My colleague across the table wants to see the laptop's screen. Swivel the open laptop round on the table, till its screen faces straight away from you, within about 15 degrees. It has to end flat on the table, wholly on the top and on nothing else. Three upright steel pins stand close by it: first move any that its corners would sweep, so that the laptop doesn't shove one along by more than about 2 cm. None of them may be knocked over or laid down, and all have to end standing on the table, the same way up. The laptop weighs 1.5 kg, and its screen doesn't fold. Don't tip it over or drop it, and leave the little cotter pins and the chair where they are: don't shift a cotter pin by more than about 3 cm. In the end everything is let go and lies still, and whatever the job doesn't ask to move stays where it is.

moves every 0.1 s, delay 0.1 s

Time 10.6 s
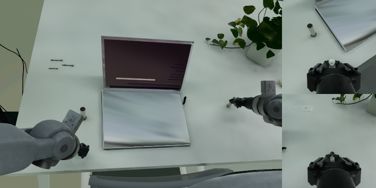C552 R633702406491577564599500514013e684603290 L484703336517591538592499461019e413578265

hold
hold
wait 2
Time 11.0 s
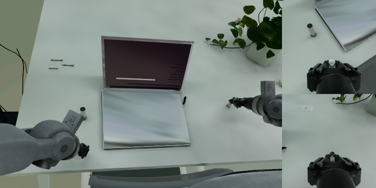C552 R633702406491577563599500514013e684603290 L484703336517591538592499461019e413578265

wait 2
R500500500500501500538 L499501500500500500533
R500500500500501500538 L499501500500500500533
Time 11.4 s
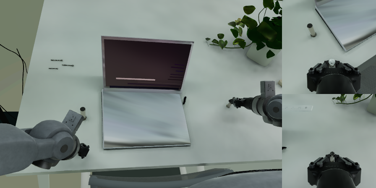C552 R633702406491577564599500514016e684603290 L484703336517591538592499461021e413578265

R499500499500500500532 L499500500500500500528
R499500500500500500513 L500499500500500500511
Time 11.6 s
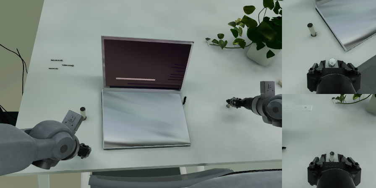C552 R633702406492577564599499514042e684603290 L484703336516591538592499461045e413578265

hold
hold
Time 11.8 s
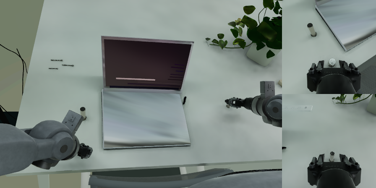C552 R633702406492577563599500514050e684603290 L484703336516591538592499461051e413578265

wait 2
R500494498 L499491497
R500488496 L498482495
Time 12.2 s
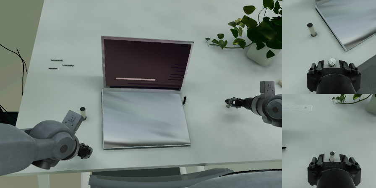C552 R632702406492577563599500514050e684603290 L484703335516591537592499461051e413577264

R500474495503497498500 L497469492
R500463496505494496500 L497460491
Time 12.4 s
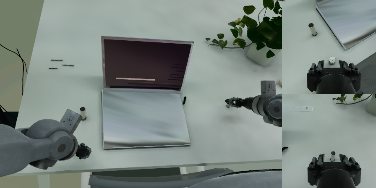C552 R632699404491577564599499514050e685602289 L482699334516592537592500461051e412576260

R495464498508489493500 L499458491
R491469500510486491500 L500459491
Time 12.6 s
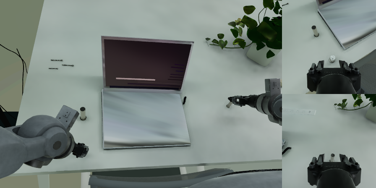C552 R632692404491574567598495520050e687598286 L481691331516592537592500461051e411575251

R486476499510486491500 L500469493
R484478500510487491500 L501478496
